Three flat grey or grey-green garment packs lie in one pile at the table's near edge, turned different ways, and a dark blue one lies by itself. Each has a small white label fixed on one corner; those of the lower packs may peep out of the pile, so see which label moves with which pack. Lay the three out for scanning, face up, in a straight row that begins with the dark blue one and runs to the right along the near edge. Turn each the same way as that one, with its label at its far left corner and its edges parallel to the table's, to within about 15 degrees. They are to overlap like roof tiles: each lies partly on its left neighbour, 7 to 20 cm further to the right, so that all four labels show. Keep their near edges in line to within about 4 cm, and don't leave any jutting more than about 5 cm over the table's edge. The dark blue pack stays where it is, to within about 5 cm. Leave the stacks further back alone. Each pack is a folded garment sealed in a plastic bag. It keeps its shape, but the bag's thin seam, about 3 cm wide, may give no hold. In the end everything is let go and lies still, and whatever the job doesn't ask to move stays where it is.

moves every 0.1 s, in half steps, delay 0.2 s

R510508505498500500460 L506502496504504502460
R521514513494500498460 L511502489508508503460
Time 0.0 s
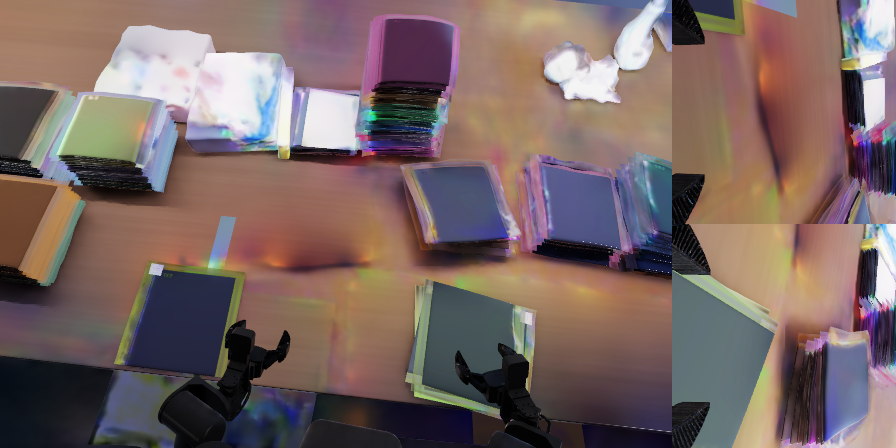C562 R596794315486559580598499518105e582782196 L459793329521557579597498475105e420780211

R538526523490500499460 L524510476513514509460
R546532531488500499460 L532512470517518511460e414422444
R540528525490500499460 L534518466511516507476e431434461
R538526527490500497460 L528520468511514507486
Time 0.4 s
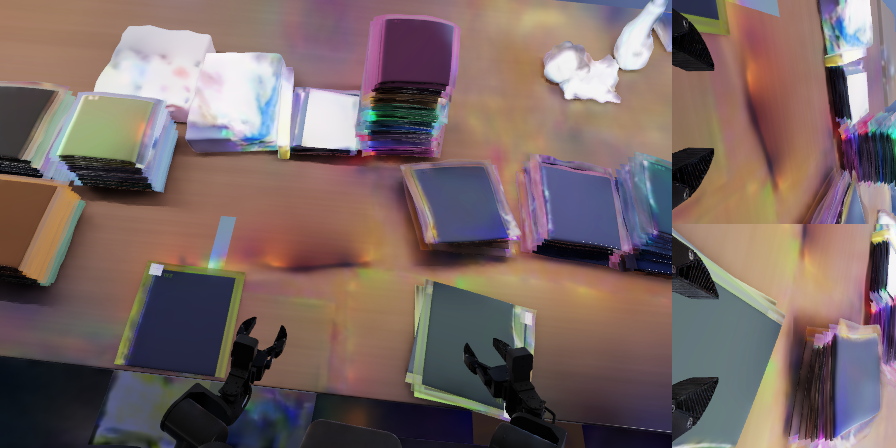C562 R603799319487564575598500517061e588781201 L462792327525548584595506468060e411773204

R546534531488500497460 L528514472517516509495
R550536533488500499466 L532518466515518509500
R550536533486500499478 L532520466513518511500
R552536532486500497492 L532516468515518511500
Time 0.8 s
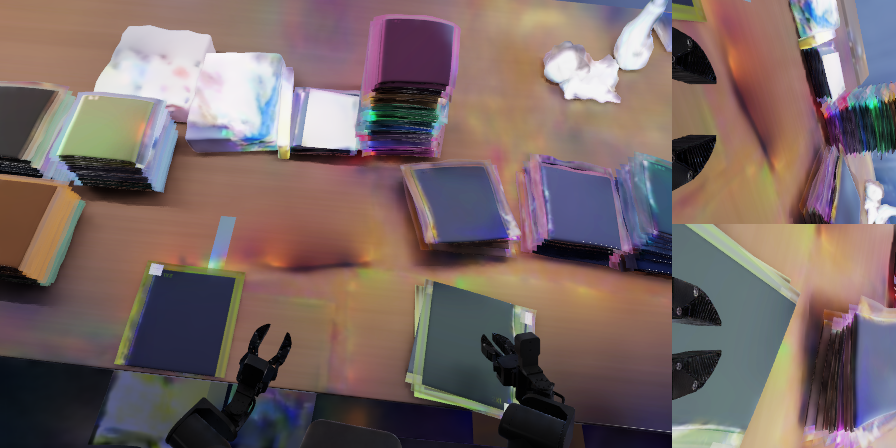C562 R613806324488570570599500517008e597779209 L468793322531540586590516460046e400761199

R550534533486500497500 L530516470517516509500
R546536531488500499500 L530518470517516509500
R542532531490500499500 L528516470515516509500
R536530526490500499500 L524514474513514507500
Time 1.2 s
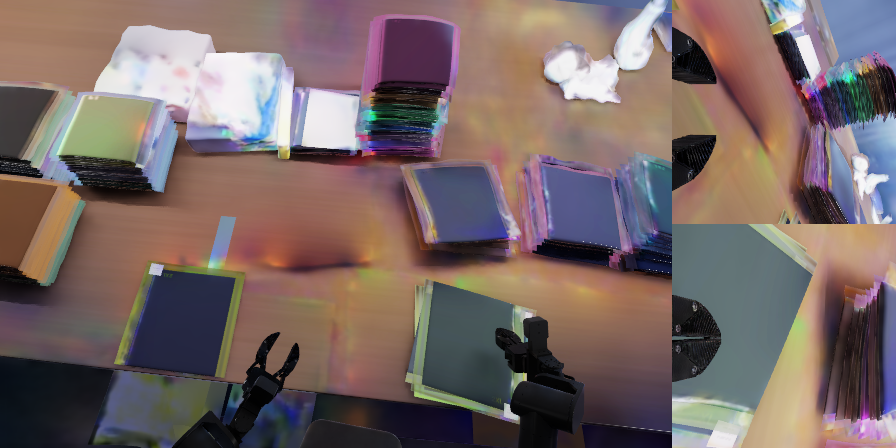C562 R622812330489577563599500517000e604776217 L473794318538532587584528454046e395756199

R523520518492500499500 L517512483508510505500
R515518515 L515510483509508507500
R511518515498500500500 L517506483511510507500
R511518513 L517508485510510505500e487494515
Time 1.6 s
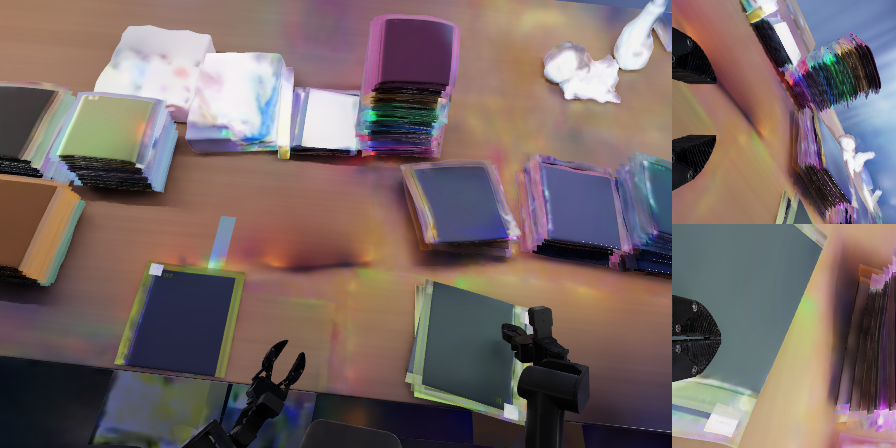C562 R628818334490580559599500517000e608773224 L477796314544526586578536450046e393753200

R509512511498500498500 L511506489508508503500
R509510509 L511504491506506504500
R507508508 L507504491504504504500
R504508506 L507504491504504502500
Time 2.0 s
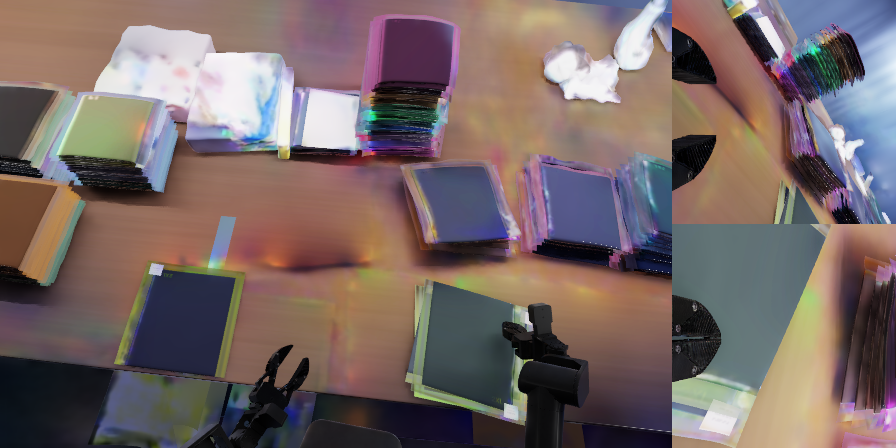C562 R630821336490581557599500517000e609773226 L480797311548521585574543448046e391752202

R502508506e507494508 L509502491506506504500
R501508508e507494508 L509504491506506504500
R502506504 L506502496504504502500
L502502498
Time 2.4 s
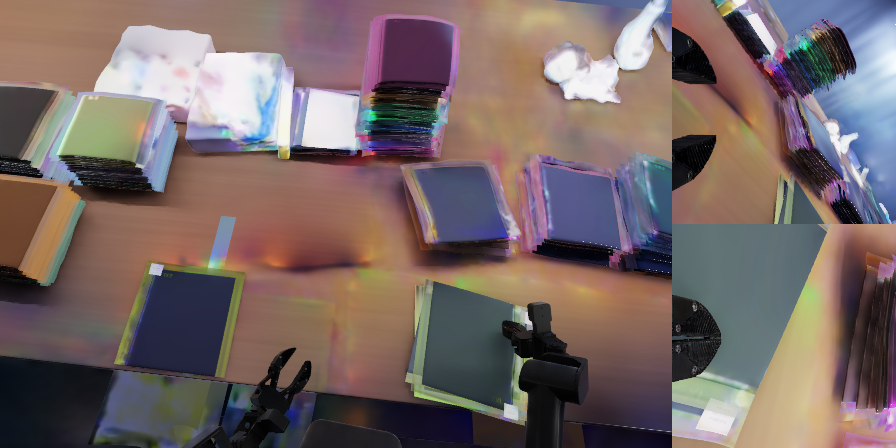C562 R631823337491581557599500516000e609772227 L482797309551519584571547447046e390752203

hold
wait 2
R498504502
R498510502
R500510500
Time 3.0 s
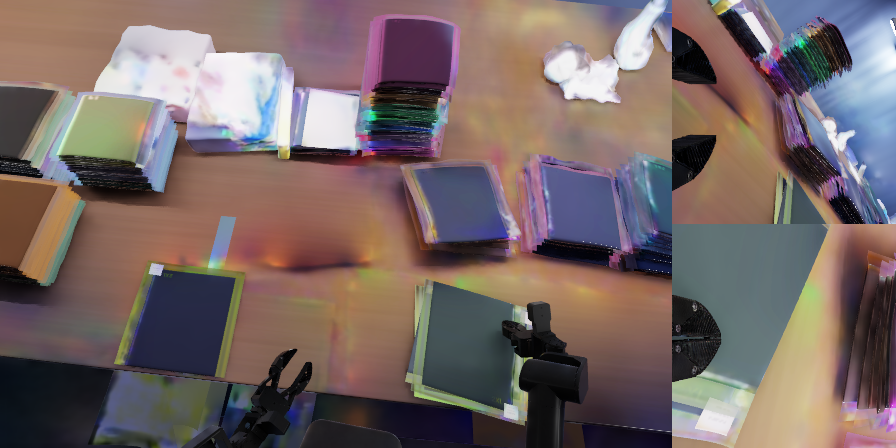C562 R631824338491581557599500517000e609772227 L483797309551519584570547447046e390752203

R498510498
R498512498
R500512498
R500514498
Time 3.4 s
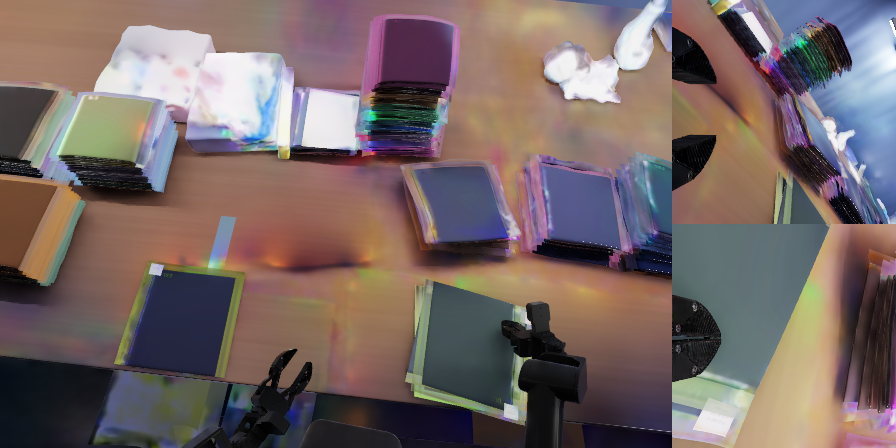C562 R631825338491581558599500517000e609772227 L483797309551518584570547447046e390752204

R500514498
R498512498
R498514496
R498516496
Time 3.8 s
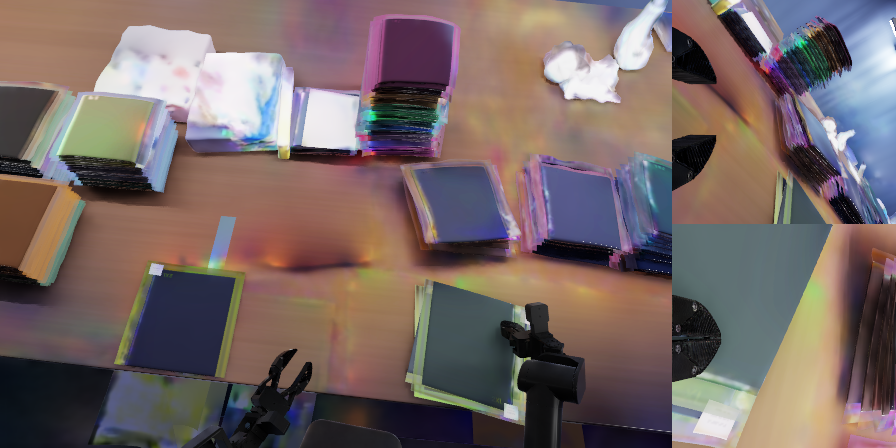C562 R631827338491581558599500517000e608773227 L483797309551518584570547447046e390752204

R498514496
R500512498
R500514498
R500514496
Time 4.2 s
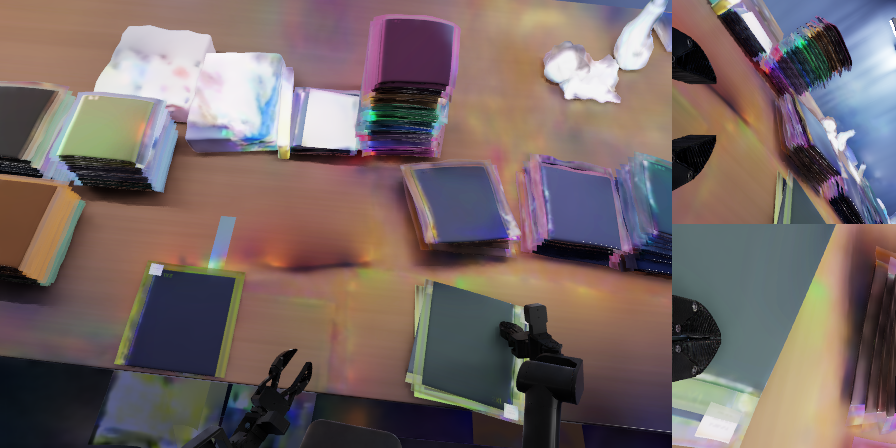C562 R631829338490581558599500517000e608773227 L483797309551518584570547447046e390752204

R500500500
R500500500
hold
hold
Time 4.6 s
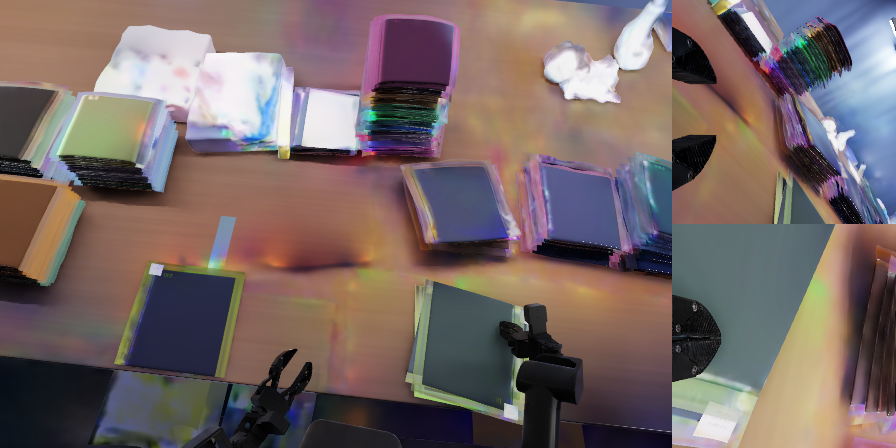C562 R631829338491581558599500517000e608773228 L483797309551518584570547447046e390752204

hold
R510496503
R522490506
R547486517
R562486526
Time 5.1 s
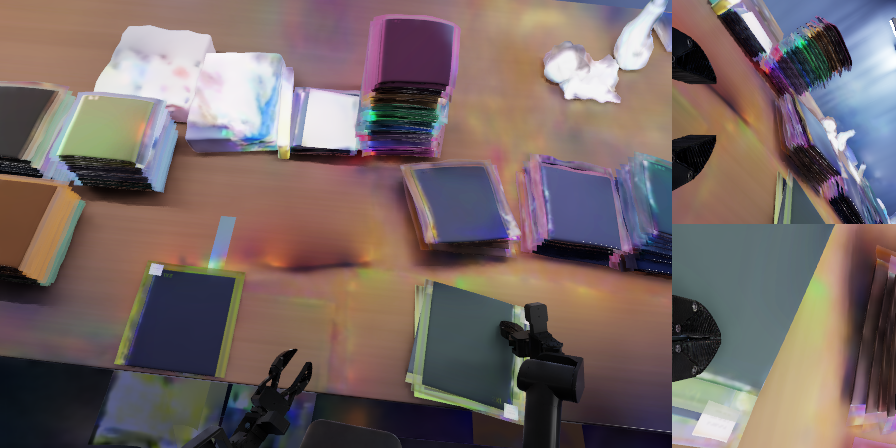C562 R633829339490582557599500517000e609772229 L483797309551518584570547447046e390752204

R556490522
R554500520
R558508524
R535514518
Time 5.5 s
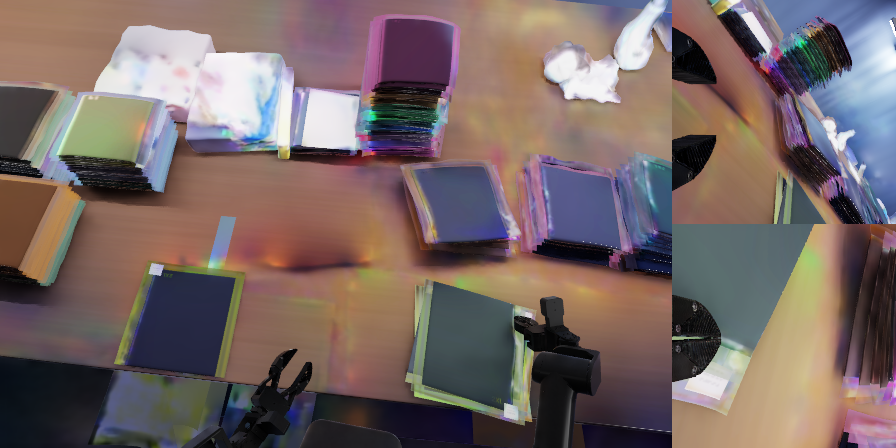C562 R643827343490581557599500517000e612768234 L483797309551518584570547447046e390752204

R503518514
R466514524
R446506536
R437502546
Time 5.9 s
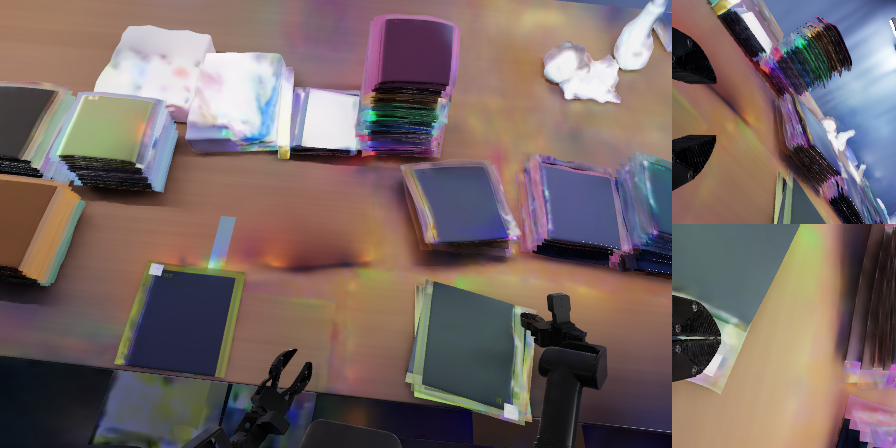C562 R648830346491582557599499516000e613766239 L483797309551518584570547447046e390752204

R439500552
R458502535
R458502533500494502500
R450502537498494502500
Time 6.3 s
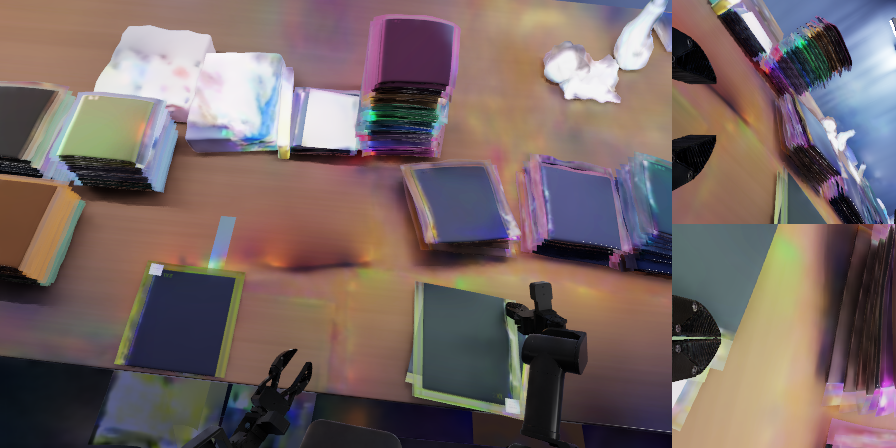C562 R637830356491581558599499517000e609768246 L483797309551518584570547447046e390752204

R458502529
R454502527500492500500
R446504530500488500500
R451502523500490502500
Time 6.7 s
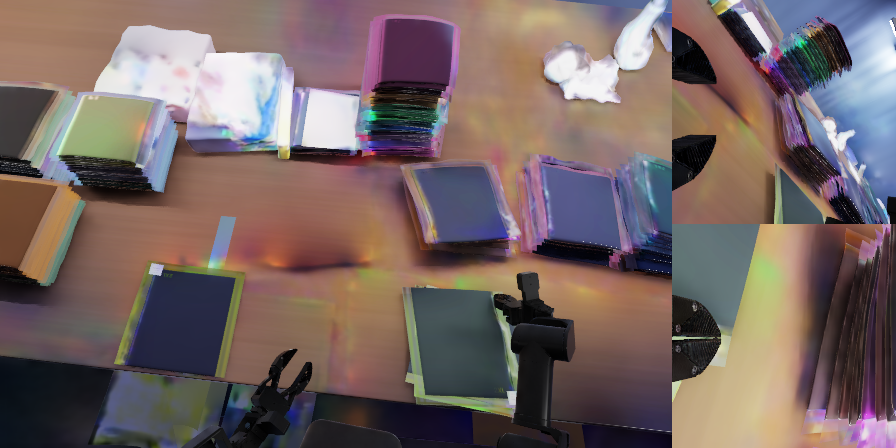C562 R630830361489582557598499520000e606767251 L483797309551518584570547447046e390752204

R451502517500492502500
R439502522500488500500
R449502520500490500500
R449502514498490502500
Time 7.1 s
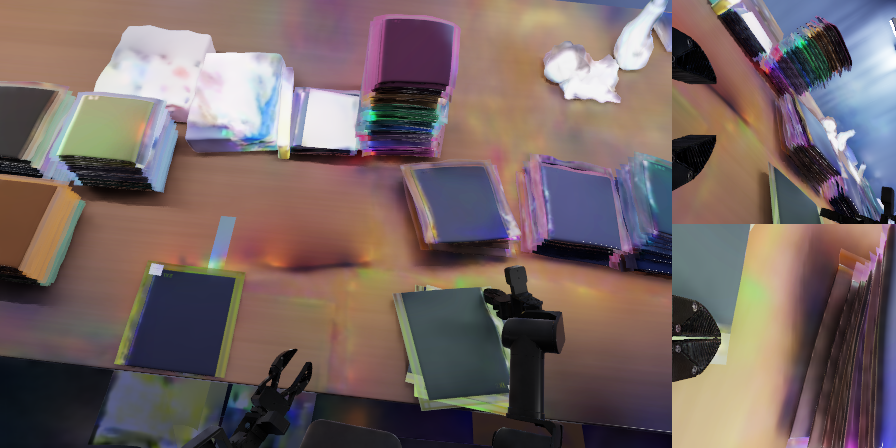C562 R622830366485581556596499526000e604767253 L483797309551518584570547447046e390752204

R439502514498488500500
R447502512500490500500
R444502508500490502500
R440502504500488502500
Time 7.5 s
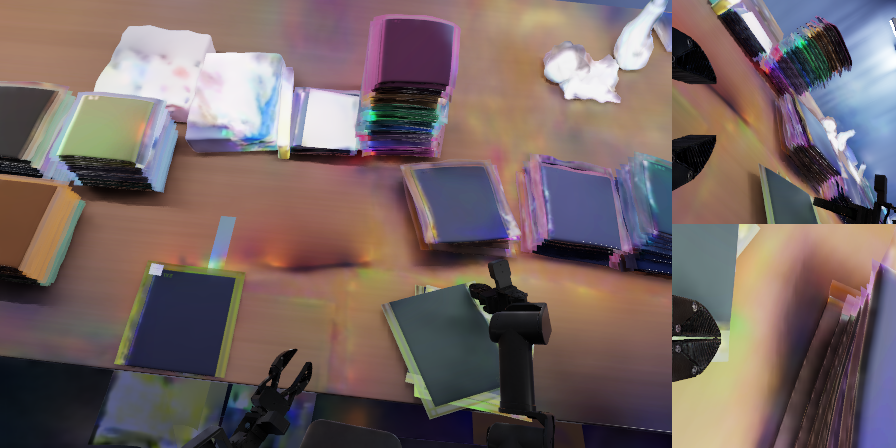C562 R610830369481582555594499534000e602768256 L483797309551518584570547447046e390752204

R446504504500490502500
R456504499500492500500
R460504497498492500500
R458504497498492500500
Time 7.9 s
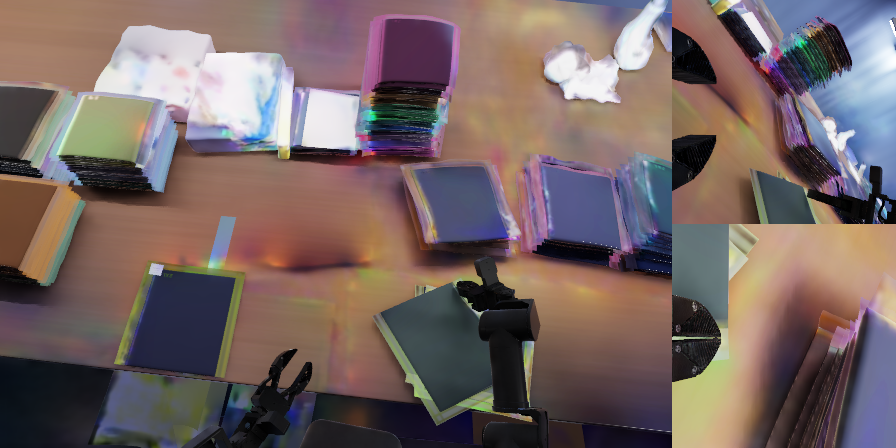C562 R602830370477581554592499539000e600769257 L483797309551518584570547447046e390752204

R466504496
R470504496500496502500
R482506495
R484506495498496502500
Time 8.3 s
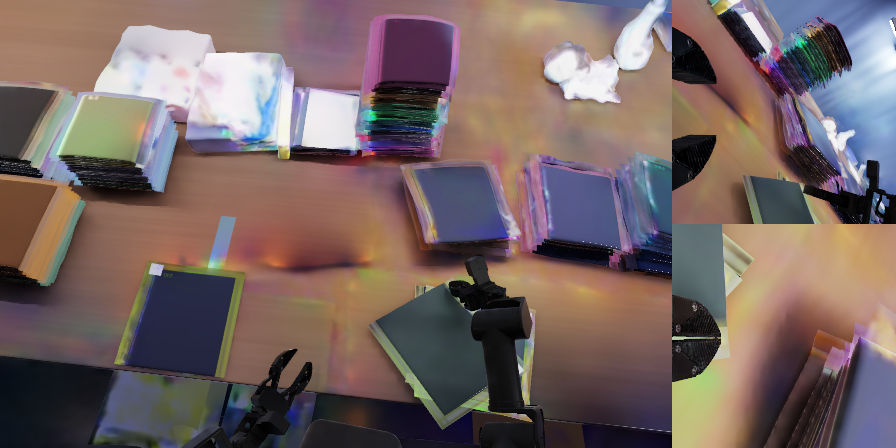C562 R596830370476581553590499543000e599769257 L483797309551518584570547447046e390752204

R482504495
R482504495
R482504497500496500500
R480504495
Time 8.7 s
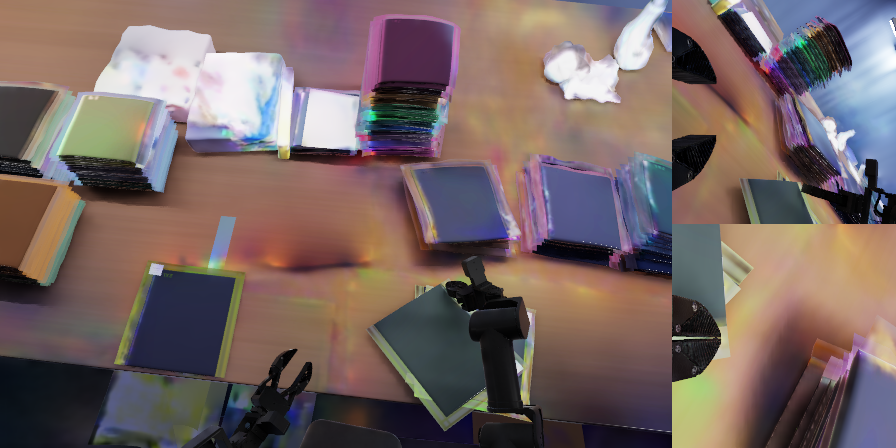C562 R593830370474582552590500545000e598770257 L483797309551518584570547447046e390752204

R482504495
R488506495
R494506496
R496504496
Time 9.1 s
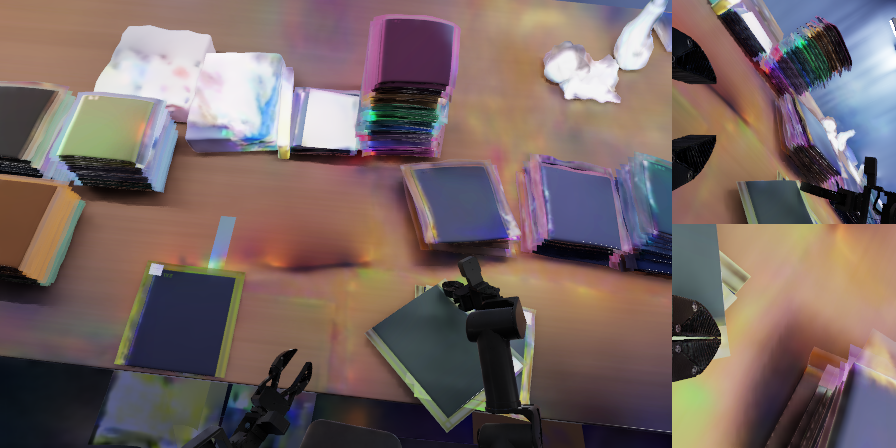C562 R591830370474581552589499546000e598770257 L483797309551518584570547447046e390752204

R496504496
R496504496
R496504498
R498504498
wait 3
R486502497500496500500 L504504496504502502500
R470502496500494500500 L507506489508506503500
R445500494500488500500 L514512475513512507500
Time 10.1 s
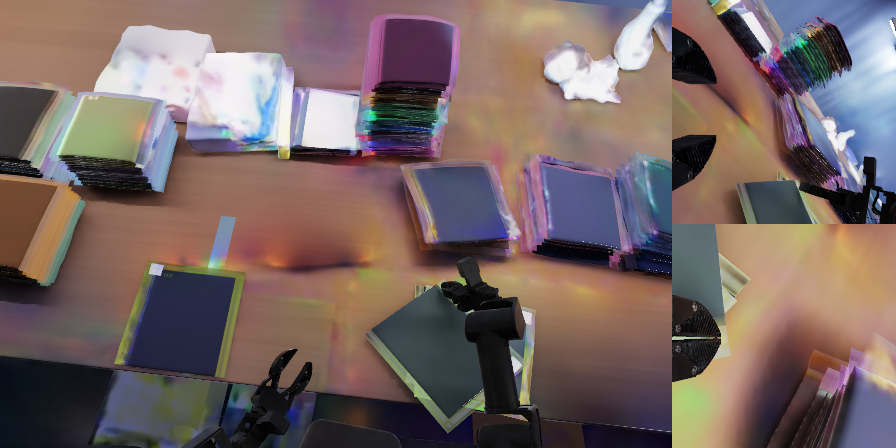C562 R590830369473581552589499546000e597771256 L483797309552518584570548447046e390752204

R429502489498486500500 L522516466519516511500
R423502483498486502500 L525522458523520512500
R422504479500486502500 L525524456523522512500
R426502475500486500500 L525524456523522512500
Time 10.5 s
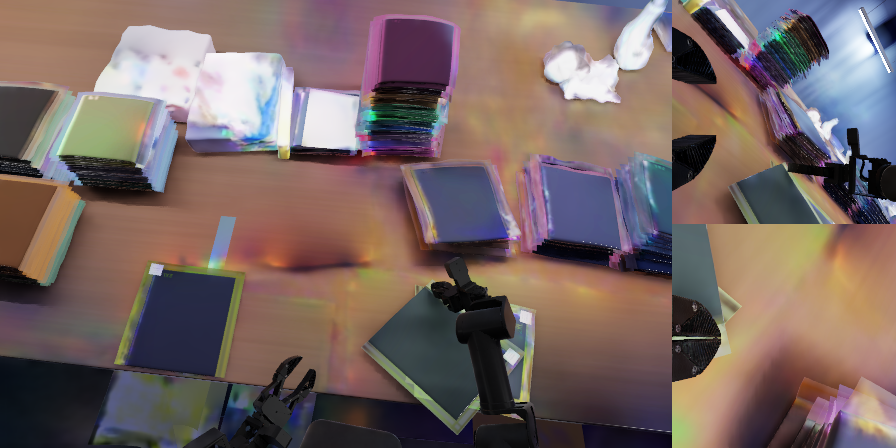C562 R580830368470582550585499553000e596772256 L486799303559511580562558447046e389753205

R428502471500486500500 L527522456525520514500
R430500469500486500500 L527524456525520514500
R434500466500486500500 L527522456525522512500
R435498462500488500500 L525522458525522512500
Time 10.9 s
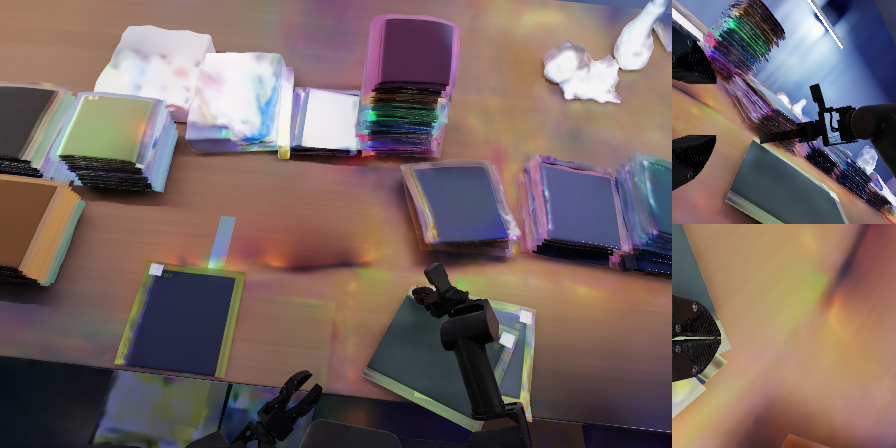C562 R565831363465581546580500560000e594774254 L492803294570503571547574451046e389754208

R439498460500488500500 L525522458523520512500
R439496458500488500500 L527520458523520512500
R443496458500490500500 L527518458525520512500
R445496454502490500500 L527520460525520512500
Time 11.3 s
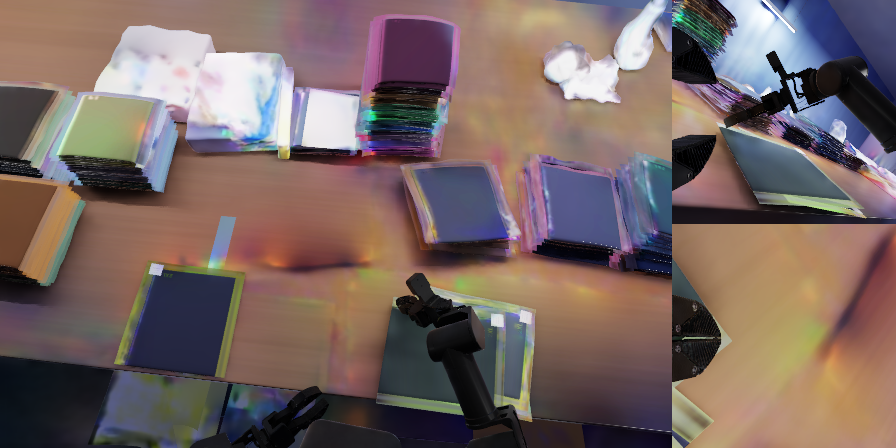C562 R551831354461582542573500568000e592777249 L498808283582498558530587461046e390757211

R447496452502490500500 L529522460525520512500
R450496447502490502500 L536528465525520512500
R454494447504492504500 L542534473525522512500
R467486460504494504500 L547542485523520510500
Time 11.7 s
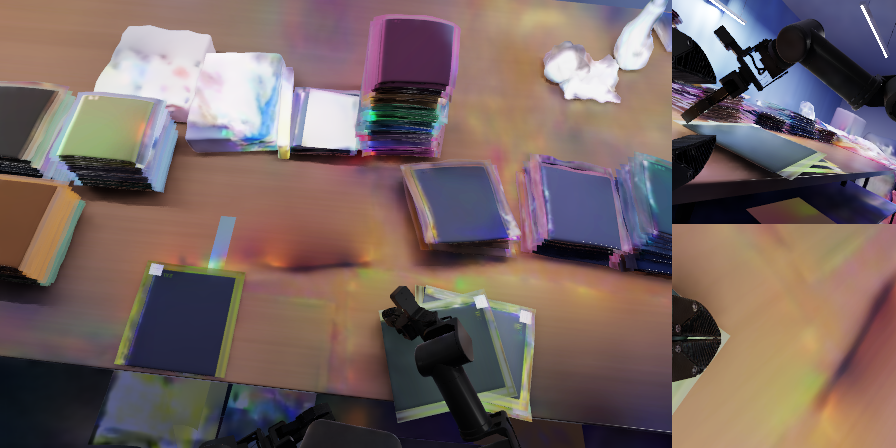C562 R541831345458582540569500572000e591779245 L504812275589497545517595473046e392760213

R478478473504496504500 L552546494521516509500
R487476489506498502500 L542536497517512507500
R506464504 L536530500514510505500
R521452515 L532530500512510505500
